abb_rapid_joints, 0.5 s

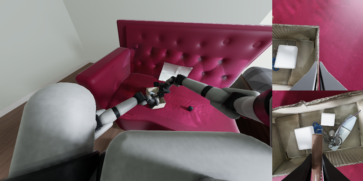R joints -37 35 -44 -81 -12 19 -68, 558 -147 92, 0 34 -94, 100 0 0, 16. L joints -15 22 -50 -104 0 39 -32, 455 -113 76, 17 -69 -71, -97 -23 0, 3. Torso joints 369. Base. Camera 65 62 643, 69 1 -72, 2 -100 0
T_ROB_R: MoveAbsJ [-37.0,35.2,-43.5,-80.9,-12.3,19.1,-67.8], vmax, fine, tool0;
T_ROB_R: g_MoveTo 15.7;
T_ROB_L: MoveAbsJ [-15.0,22.0,-50.0,-104.1,-0.1,39.3,-32.5], vmax, fine, tool0;
T_ROB_L: g_MoveTo 3.4;
Set_torso [369.4];
Set_base [0.0,0.0,0.0];

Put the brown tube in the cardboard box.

T_ROB_R: MoveAbsJ [-37.0,29.5,-43.9,-75.4,-15.7,16.4,-68.7], vmax, fine, tool0;
T_ROB_R: g_MoveTo 0.0;
T_ROB_L: MoveAbsJ [-15.0,22.3,-50.0,-104.2,0.0,39.6,-32.4], vmax, fine, tool0;
T_ROB_L: g_MoveTo 0.0;
